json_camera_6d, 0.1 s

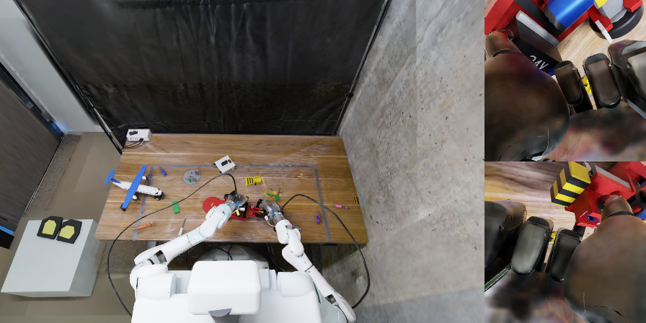R 78 266 1377, -50 36 79, -26 81 -53, 24, tips -27 -144 238, -26 -178 239, -7 -144 142, 13 -146 138, 32 -150 128. L 0 259 1409, 5 54 84, 24 -82 52, 64, tips -40 133 234, -42 212 235, -12 152 144, 5 158 133, 24 162 123. Camera 1373, 2 -55 -83
{"right": {"position": [0.078, 0.266, 1.377], "rotation": [0.829, 0.467, 0.308, -0.258, 0.807, -0.531], "gripper": 0.024, "thumb": [-0.027, -0.144, 0.238], "index": [-0.026, -0.178, 0.239], "middle": [-0.007, -0.144, 0.142], "ring": [0.013, -0.146, 0.138], "little": [0.032, -0.150, 0.128]}, "left": {"position": [0.000, 0.259, 1.409], "rotation": [-0.970, -0.171, 0.170, 0.235, -0.824, 0.515], "gripper": 0.064, "thumb": [-0.040, 0.133, 0.234], "index": [-0.042, 0.212, 0.235], "middle": [-0.012, 0.152, 0.144], "ring": [0.005, 0.158, 0.133], "little": [0.024, 0.162, 0.123]}}

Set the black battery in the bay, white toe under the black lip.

{"right": {"position": [0.079, 0.266, 1.377], "rotation": [0.829, 0.467, 0.308, -0.258, 0.807, -0.531], "gripper": 0.000, "thumb": [-0.027, -0.144, 0.238], "index": [-0.026, -0.178, 0.239], "middle": [-0.007, -0.144, 0.142], "ring": [0.013, -0.146, 0.138], "little": [0.032, -0.150, 0.128]}, "left": {"position": [-0.001, 0.263, 1.408], "rotation": [-0.971, -0.174, 0.165, 0.236, -0.819, 0.524], "gripper": 0.021, "thumb": [-0.040, 0.133, 0.234], "index": [-0.042, 0.212, 0.235], "middle": [-0.012, 0.152, 0.144], "ring": [0.005, 0.158, 0.133], "little": [0.024, 0.162, 0.123]}}
